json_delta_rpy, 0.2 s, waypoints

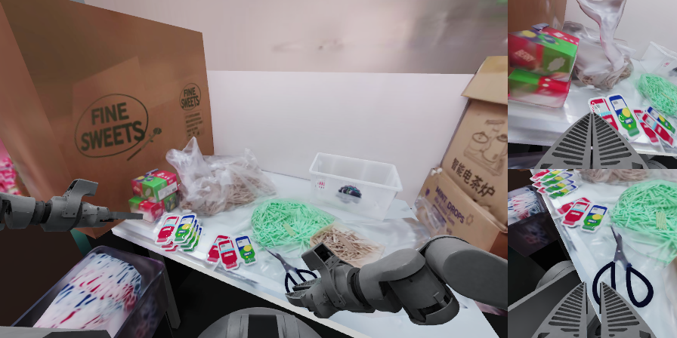R 117 -80 32, 45 39 -80, 65 -76 -1, 23. L 315 431 125, 65 -50 -57, -37 -87 33, 0. Base. Camera -240 24 587, 90 2 -44, 2 -100 0

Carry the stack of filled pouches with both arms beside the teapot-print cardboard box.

{"right": {"position": {"x": -1.2, "y": 4.4, "z": 24.9}, "rotation": {"roll": 0.5, "pitch": 0.5, "yaw": -0.1}, "grip": 0.00}, "left": {"position": {"x": 10.1, "y": -7.3, "z": -27.2}, "rotation": {"roll": 0.2, "pitch": 0.4, "yaw": -0.6}}, "base": {"forward": -0.1, "left": -0.1, "turn_left": 0.0}}
